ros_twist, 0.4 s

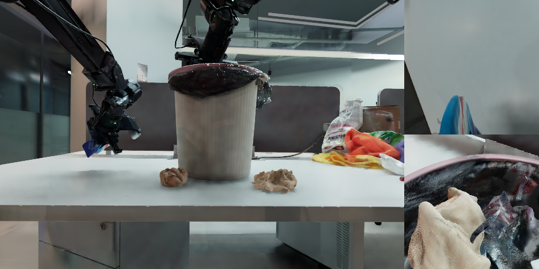R 547 12 242, 70 35 -63, 45 -89 0, 42. L 570 308 69, 50 54 -67, -36 -58 -74, 11. Camera -47 -18 112, 100 3 -1, 3 -100 2

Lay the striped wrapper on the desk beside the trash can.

right_twist: {linear: {x: 0.003, y: 0.004, z: -0.019}, angular: {x: 0.00, y: 0.00, z: 0.00}}
right_gripper: {position: 0.000}
left_twist: {linear: {x: -0.002, y: 0.004, z: -0.049}, angular: {x: 0.03, y: 0.02, z: -0.02}}
left_gripper: {position: 0.000}
